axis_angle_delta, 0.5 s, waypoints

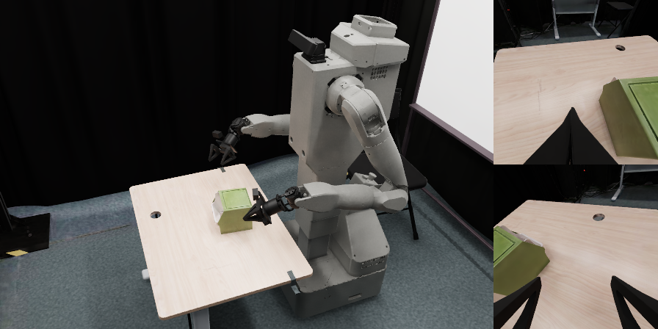R 448 -198 164, 74 49 -47, 45 -87 -21, 80. L 451 221 159, 84 -26 -47, -28 -96 2, 0. Camera 885 1440 1298, -28 -78 -56, -94 34 0

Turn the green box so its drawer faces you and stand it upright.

right position: 0.3 4.3 1.2; rotation: -0.02 0.41 0.91 31.6
left position: 0.8 -2.0 2.0; rotation: 0.20 0.31 -0.93 18.2
